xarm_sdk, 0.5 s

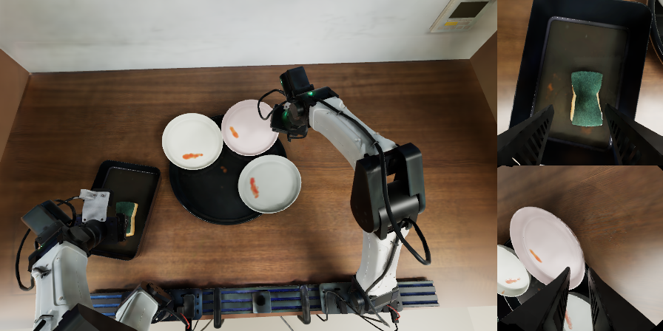R 472 -77 73, 29 20 -93, -17 -95 -26, 27. L 210 385 65, 44 3 -90, -1 -100 -3, 71. Camera 69 27 791, 37 -1 -93, -4 -100 0
right.set_servo_cartesian([471.6, -77.5, 73.1, -164.6, -14.3, -13.8])
right.set_gripper_position(249)
left.set_servo_cartesian([209.8, 385.3, 65.5, -177.9, -26.2, -1.3])
left.set_gripper_position(641)

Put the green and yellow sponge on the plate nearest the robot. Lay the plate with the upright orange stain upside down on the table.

right.set_servo_cartesian([470.2, -76.4, 42.0, -165.6, -13.1, -13.8])
right.set_gripper_position(243)
left.set_servo_cartesian([216.6, 374.7, 14.3, -180.1, -24.6, -0.4])
left.set_gripper_position(636)
